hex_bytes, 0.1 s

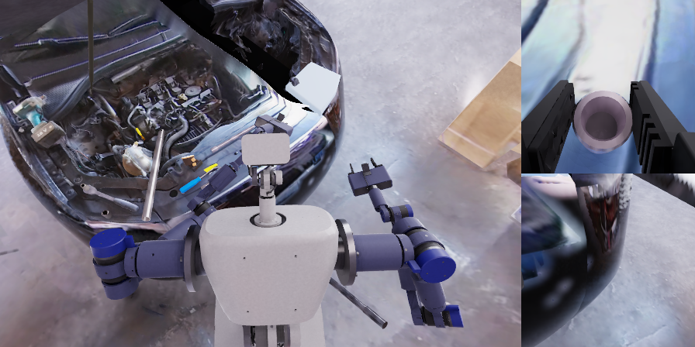R 418 1111 613, -5 34 94, 95 -29 15, 82. L 87 1113 833, 42 64 65, 84 0 -54, 24. Camera 1156, -1 89 46, 100 2 0

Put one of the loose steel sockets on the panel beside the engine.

8008008008008008000007EA8078097DE7E27FF7B6
